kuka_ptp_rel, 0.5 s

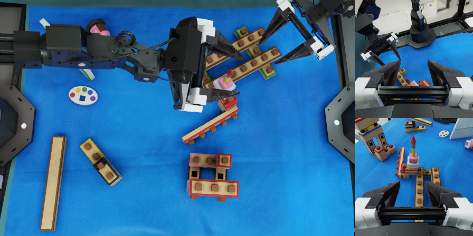R joints -64 -6 45 -116 -77 52, 140 -204 151, -47 74 -48, 85 53 0, 53. L joints 8 6 13 92 -10 -76, 37 -91 263, -5 -95 -31, -97 12 -22, 58. Camera -163 15 770, 23 -1 -97, 0 -100 1

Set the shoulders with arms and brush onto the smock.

R: GRIP(53.9)
L: PTP_REL {A1 -5.40, A2 2.00, A3 2.40, A4 -10.10, A5 17.54, A6 -4.22}
L: GRIP(58.0)
